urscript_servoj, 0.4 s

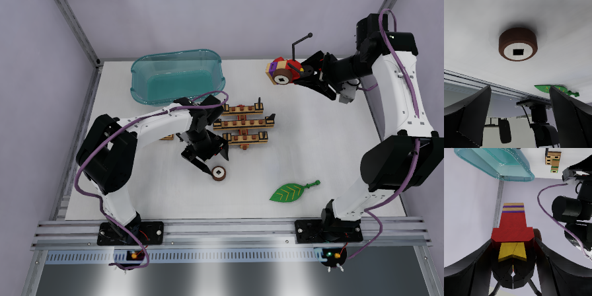R joints -5 95 103 -76 -39 106, 364 -198 315, 33 61 -72, -94 28 -19, 44. L joints -41 103 72 -56 14 -88, 200 34 77, -13 -22 -97, 74 -67 5, 71. Camera -165 17 872, 48 0 -88, -1 -100 -1
servoj([-0.0804, 1.6533, 1.7902, -1.3283, -0.6818, 1.8503]) # right
rq_move(125) # right
servoj([-0.7122, 1.7968, 1.2524, -0.9827, 0.2469, -1.5403]) # left
rq_move(45) # left

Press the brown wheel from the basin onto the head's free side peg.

rq_move(167) # right
servoj([-0.7645, 1.8412, 1.3418, -1.0261, 0.1770, -1.2000]) # left
rq_move(43) # left
